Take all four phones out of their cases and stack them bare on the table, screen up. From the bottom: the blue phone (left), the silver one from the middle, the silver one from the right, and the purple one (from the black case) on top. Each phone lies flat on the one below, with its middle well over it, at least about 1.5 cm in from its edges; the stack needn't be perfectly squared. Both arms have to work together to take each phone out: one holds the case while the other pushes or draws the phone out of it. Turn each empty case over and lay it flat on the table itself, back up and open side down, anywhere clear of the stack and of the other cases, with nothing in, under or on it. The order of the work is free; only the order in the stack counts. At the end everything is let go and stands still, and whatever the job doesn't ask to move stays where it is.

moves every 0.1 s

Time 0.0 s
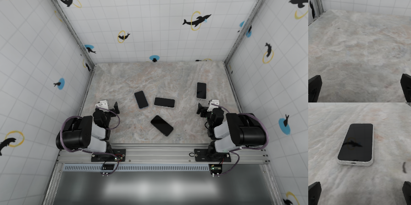C560 R579703361505539592600505493093 L417697362494528596599493508093

L506499502499501497500
L512497504498502495500
L523494507496503491500
L531487511495504488500
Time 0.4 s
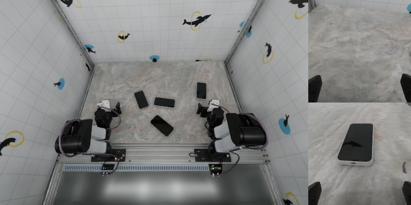C560 R579703361505539592600505493093 L421698362498531595599490505093

L533488513491503486500
L532495510486501485500
L530503507480499486500
L530507504476498488500
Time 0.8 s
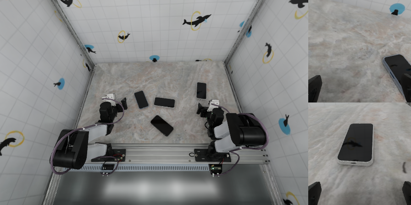C560 R579703361505539592600505493093 L435693368511539591597476499093

L528506504475496490500
L526506502474495492500
L524508501473494495500
L522513499471493498500
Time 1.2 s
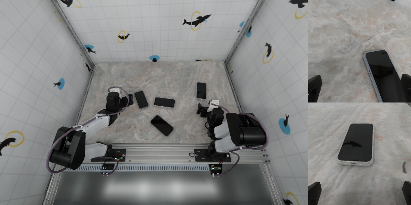C560 R579703361505539592600505493093 L446691371516557581595468504093

L521517498471492501500
L520516496471492503500
L518515496472491505500
L517514496473491507500
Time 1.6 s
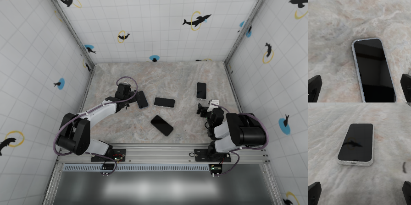C560 R579703361505539592600505493093 L456694374513576564595471515093

L516515494473491509500
L514515492473491511500
L505513489480492510500
L501511487482492511500
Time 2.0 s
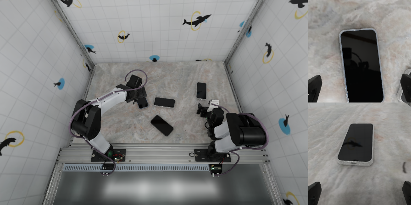C560 R579703361505539592600505493093 L464696376507587549595480523093

L499510486483492512500
L504508492484493512500
L501507492487494510500
L497507489488495510500
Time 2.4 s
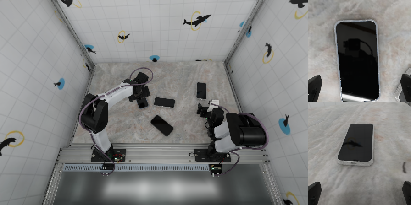C560 R579703361505539592600505493093 L468698375498593537595490529093

L495506490489495510500
L498505492490495510500
L498505492491496509500
L497504492494497507500
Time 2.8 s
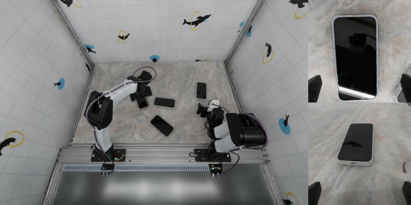C560 R579703361505539592600505493093 L470699376494595531595495532093

L496502494496498505500
L495501495497498504500
L495501496498498504500
L495501496498498504500
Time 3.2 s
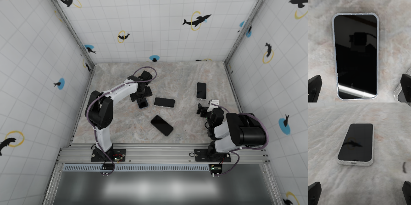C560 R579703361505539592600505493093 L470699375494595530594496533093

L495501496498498504500
L495501496498499504500
L495501496498499504500
L495501496498499504500
L495501496497499504500
L495501496498499504500
L496501497498499504500
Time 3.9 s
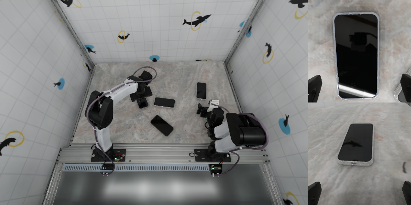C560 R579703361505539592600505493093 L470699375493595530594496533093

L496501497498499504500
L496501497498499504500
L496502497498499504500
L496502497498499504500
L496502497498499504500
L496502497498499504500
L496501497498499504500
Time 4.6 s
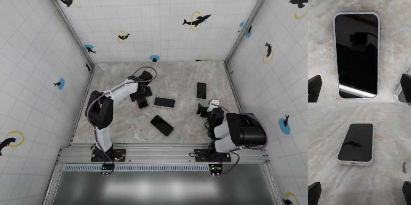C560 R579703361505539592600505493093 L470699375493595530594497533093

L492510492491500503500
L489519487485501501500
L489527487483501500500
L491531489482501499500
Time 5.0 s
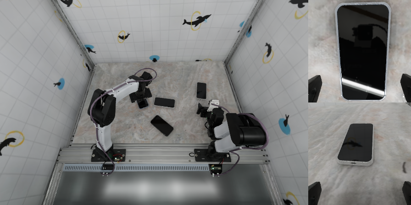C560 R579703361505539592600505493093 L468705373491597520594502534093

L494530493488501498500
L497529495492502498500
L499520495496502498500
L498521495497502498500
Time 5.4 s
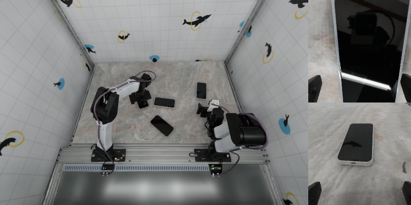C560 R579703361505539592600505493093 L467710372491599514594504534093

L497523495497501499500
L497525495496501499500
L496528494495501499500
L496527494495501500500
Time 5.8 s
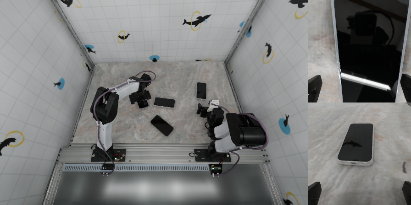C560 R579703361505539592600505493093 L468710373492599514594503534093

L496527493495501500500
L502521499498501499500
L509515504502501498500
L508515504502501498500
L506515504
L507516504
L506516504
L506515504
L506516504
L506515504
L506515504
L506516504
L507515504
L507516504
L506516504
L506516504
L499495494498500501500
L492475483495499504500
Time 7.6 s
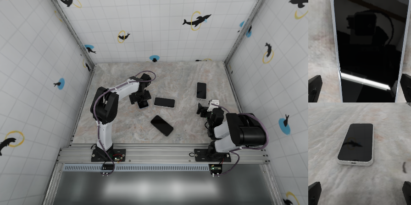C560 R579703361505539592600505493093 L468710372492599514594503534093

L493463481495499504500
L495454481496500504500
L497453485499500502500
L497454489501500501500
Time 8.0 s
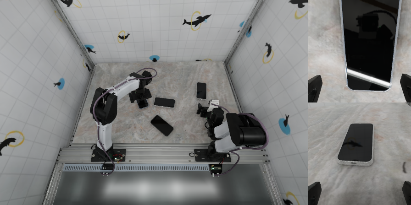C560 R579703361505539592600505493093 L468702370490599511594506533093

L496465492502499500500
L496476494
L496486495
L497489497501500500500
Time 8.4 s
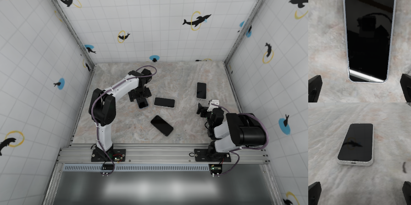C560 R579703361505539592600505493093 L468698370490599512594505534093

L499492499
L500494501502500499500
L500495502
L500495501
L500495501
L500495501
L500495501
L500495501
L500495501
L500495501
L500495501
L500495501
L500495501
L500495501
L500496500
L500495500
L504503506504501497500
L508510511506502494500
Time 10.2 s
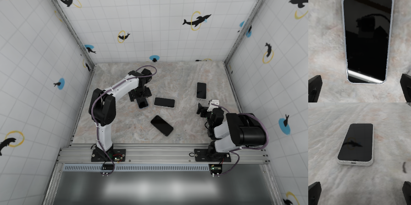C560 R579703361505539592600505493093 L469698370491599513594505534093

L507521510505502495500
L507526509503502495500
L503526508502502496500
L499527507500501497500
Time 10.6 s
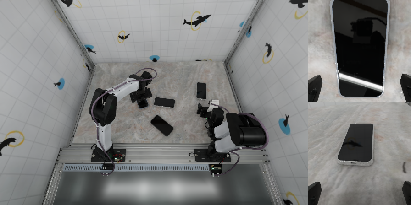C560 R579703361505539592600505493093 L470705373494598518594500534093

L497529505
L496531503497501499500
L497532501496502500500
L497531499496502500500
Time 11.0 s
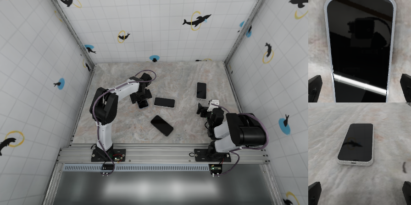C560 R579703361505539592600505493093 L469709374494598519594499534093

L498525498496502499500
L497522497496502499500
L497521497496501500500
L496520495495501500500
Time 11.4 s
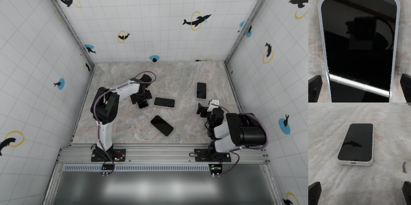C560 R579703361505539592600505493093 L470712375495598520594498534093

L496519494495501500500
L499512493495501501500
L502505494496501501500
L502505494496501501500
L501505496496501501500
L501505496496501501500
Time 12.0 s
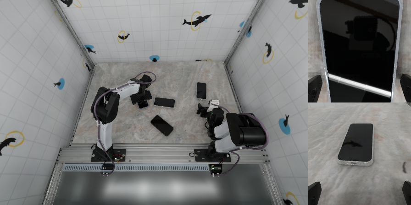C560 R579703361505539592600505493093 L470713375495598519594499534093

L501505496496501501500
L500507494496501501500
L499507494496501501500
L499507494496501501500
L499507494496501501500
L499507494496501501500
L499507494496501501500
L499507494496501501500
L500507494496501501500
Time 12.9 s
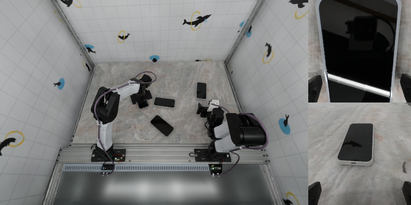C560 R579703361505539592600505493093 L470713375494598519594499534093

L500506495496501501500
L500504496
L501504496
L501504496
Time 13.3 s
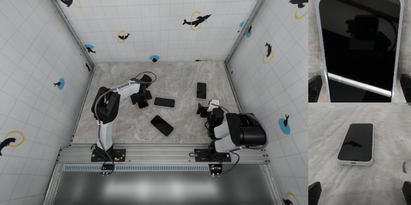C560 R579703361505539592600505493093 L469713375494598518594500534093

L500504496
L500504496
L500504496
L501504496
L500504496
L500504496
L501504496
R500497501502500500472 L500497503502500500460
R500493502503500500472 L499490510505499499460
R500493502503500500486 L499490509505499499460
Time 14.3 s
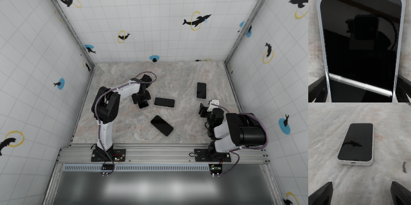C560 R579703361505539592600505493066 L469713375494598518594500534075

R500493502503500500500 L499490509505499499460
R499493503503499500500 L499490507504500499460
R498493503503499501500 L499490506504500500490
R485486508505493503500 L499477505504499499490
R472479512508487505500 L500465504504499499490
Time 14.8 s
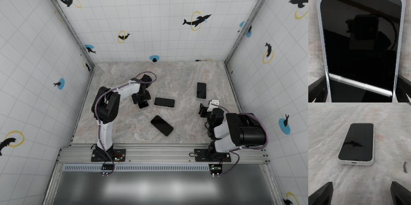C560 R579703361504539592600505493066 L469713375494598518594500534075

R474478513508488505500 L499465505504499499490
R468472515509485506500 L502458504505496494490
R464466516511484507500 L504454502504492489490
R465468514510484506500 L505453501504491488490
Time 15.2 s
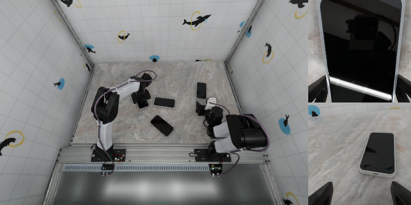C560 R570697364488532594599510509066 L470709373494599514594500535075

R462470511509483506500 L507452498504488484490
R460469509509482506500 L507456493503485482490
R464470508508484506500 L505463491502486483490
R463467506508483506500 L506465488500486483490
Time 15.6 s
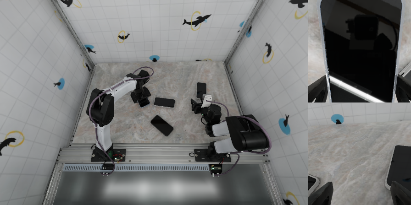C560 R560692365474526593596513523066 L472703371504599513589490544075

R461467504508482506500 L506466485498485482490
R465472503507483505500 L506468488499486483490
R463472500506482505500 L506465487499486482490
R462469497506481505500 L508462487499485481490
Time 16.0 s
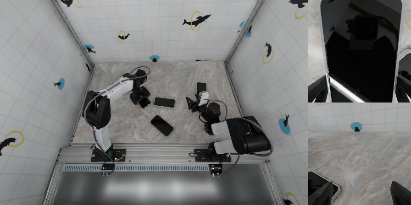C560 R550684366457518589590515541066 L473698366516598509581482555075

R465470497506483505500 L507465488499487483490
R464468494507482505500 L508464487498486482490
R463470492506481505500 L509464486497486481490
R467471492506483505500 L507467487497487483490
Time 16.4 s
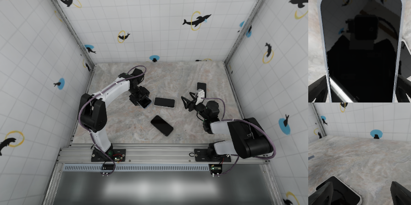C560 R540677364442511581582515556066 L476693362527596506572476566075

R467466490509483505500 L508464486496487482490
R467463487510482505500 L509463485495487481490
R469462488511483505500 L508465486496488483490
R466463486511481505500 L509462483494487481490
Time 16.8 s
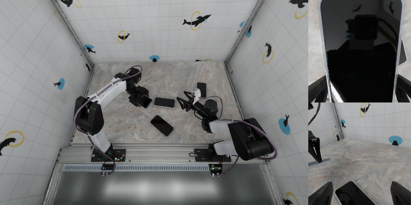C560 R532673360432507573573515567066 L477689359536593503562473574075

R462469483510479505500 L510460481493486479490
R459469477510476505500 L511457478490486477490
R459469474510475505500 L511454477489485476490
R472475482508482504500 L510461483492489481490
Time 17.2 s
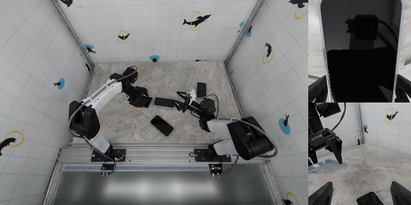C560 R520665353416499555554511583066 L480681353551586499546473584075

R473475479508481504500 L510462481491490481490
R472475476509480504500 L511461479489489480490
R468473470510477504500 L511457475486488478490
R467472467510476504500 L511453473485488476490
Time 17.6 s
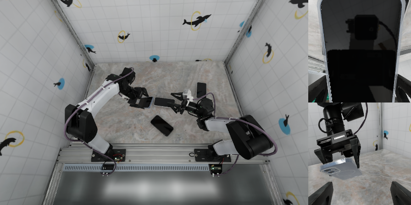C560 R514661347409494540540508591066 L482677349560580495536479591075

R470474469509478504500 L511451473484489476490
R473477472508480503500 L511452472482490476490
R475485486505488502500 L511454473482491477490
R478490497503495501500 L509456474483493479490
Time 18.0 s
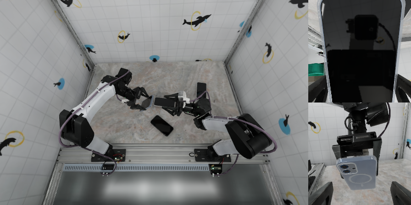C560 R505655338403489520520501598066 L485667342573567489522491597075

R482494505 L507461478487494482490
R485495507 L505464481490496484490
R486495509501502500500 L503468483493497486490
R488496508 L502471486495498487490
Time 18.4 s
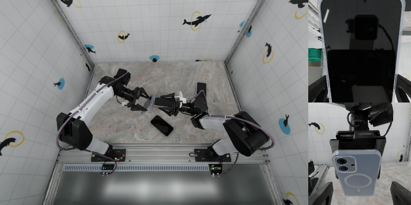C560 R501654337402488517517501599066 L486663339578560486518500598075

R492497508 L502478489497499490490
R496501507 L501483492499499493490
R498502507499502499500 L501487494500500495490
R499502506 L502490495500500496490
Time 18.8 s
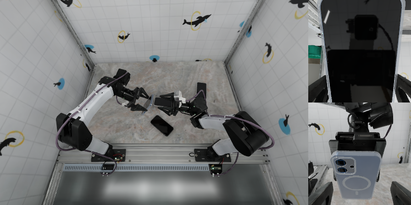C560 R500653337402488517517499599066 L486662338579559485517502599075

R500502505 L502492496500500497490
R500502504 L502493497
R499502504 L501492497
R499502504 L501492497
R499502504 L501492497
R499502504 L501492497501500497490
R499502504 L501492497500500497490
R499502504 L501492497500500497490
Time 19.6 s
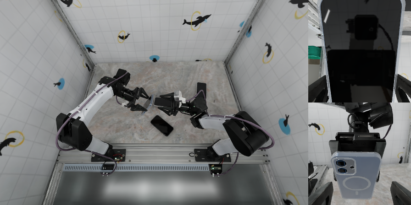C560 R500653337402488517517499599066 L486663338579559485517502599075

R499502504 L502491497500500497490
R499502504 L502491497501500496490
R500502505 L502491498501500496490
R500502505 L502491498501500496490
R499502504 L502491498501500496490
R499502503 L502491498501500496490
R499502504 L502491498501500496490
R499502504 L502491498501500496490
R495498505499502498500 L502491498501500496490
R490494506499503497500 L502491497501500496490
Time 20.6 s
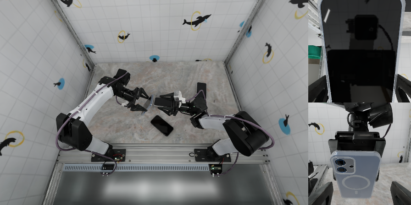C560 R500654337402488517517500599066 L486663338579560485516503599075

R485490507499504497500 L502492497501500497490
R483484506501503499500 L501493498
R486490507500503499500 L501494499
R489497508499503498500 L501494499502501498490
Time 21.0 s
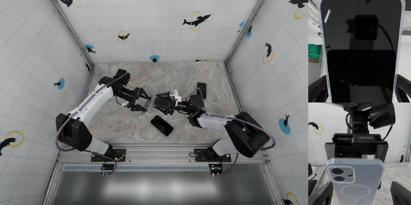C560 R495652337402490517517500598066 L486662338579559485516504599075

R491502508499503498500 L501494499
R491503507499502498500 L501494499502501498490
R493502507 L501494499
R494501506 L501494499502501498490
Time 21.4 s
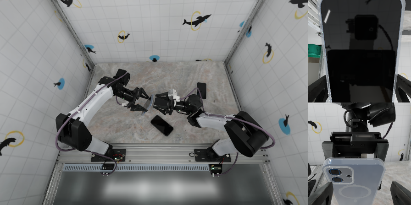C560 R494653338402492518518501598066 L486662338580559485516504599075

R498498504500501500500 L501494499
R501495501501500501500 L501495499
R501495501 L500496499
R500495501 L500496500
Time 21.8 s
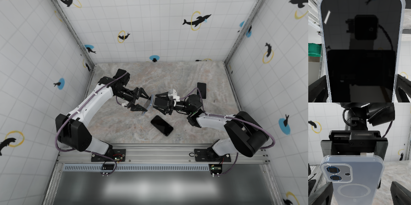C560 R494653338402492518518501598066 L486661337580558485516503599075

R499495500 L500497500
R499495500 L500497500
R500495500 L500497500
R500495500 L500497500
R499495500 L500497500
R499495500 L500498500
R499495500 L500498500
R500495500
R499495500
R499495500
R499495500
R495498503500500500500
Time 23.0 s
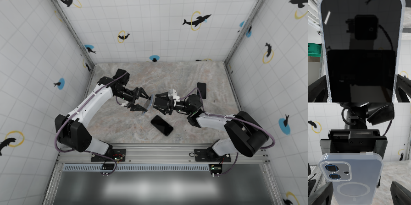C560 R494653338402492518518501598066 L486661337580558485517502599075

R492499505499501500500
R490501507498502499500
R489500507
R489498506499501499500
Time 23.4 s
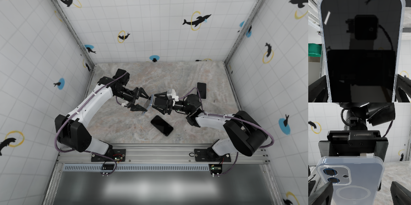C560 R493652338402492518518501598066 L486661337580558485517502599075

R492499506
R494501506
R497502504499501499500
R500500502500501500500
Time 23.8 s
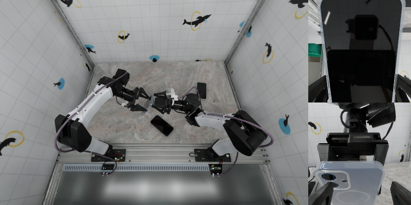C560 R491651339402491518518501598066 L486661337580558485517502599075

R501499500501500501500
R501499500
hold
hold
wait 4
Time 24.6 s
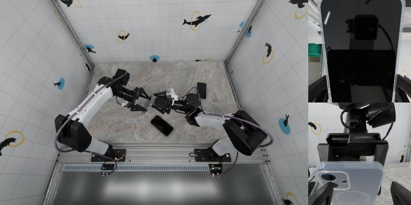C560 R491651339402491518518501598066 L486661337580558485517502599075

hold
hold
hold
hold
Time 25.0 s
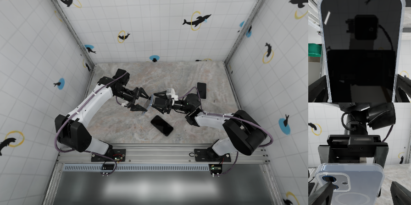C560 R491651338402490518518500598066 L486661337580558485517502599075

R501502499
R501502499
R495504503498501498500
R489505507497502498500
R486505509498503498500
R483501509500503498500
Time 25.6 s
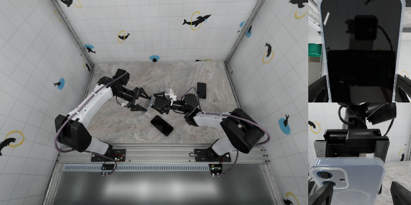C560 R490653339402492518518502598066 L486661337580558485517502599075

R483495508501503499500
R481493507501503499500
R479494506 L503500498
R478494506 L505500497
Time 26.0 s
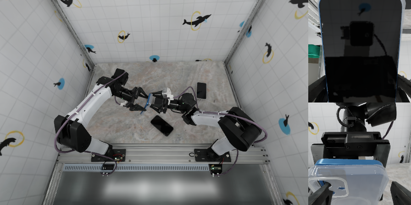C560 R486652340402491519519501598066 L485661338580559487515501599075

R484498505 L505500497
R484498505500502498500 L505499498
R483498505 L506499497
R484498504 L506499497
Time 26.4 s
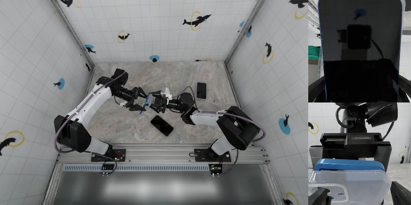C560 R485652340402491518518500598066 L484661338579560487515501599075

R485497503 L507498497499502498490
R491497502500501499500 L507498497498502498490
R494497500 L507498497499502498490
R497496499 L507498497499502498490
